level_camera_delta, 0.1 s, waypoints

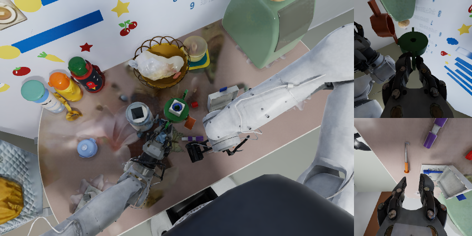R 164 810 128, 17 98 4, -36 2 93, 33. L -30 693 159, 49 -18 85, -87 -6 49, 8. Camera 914, 0 97 26, 100 0 0

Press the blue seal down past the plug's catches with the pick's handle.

R507521488502502495499 L492497501500500500492
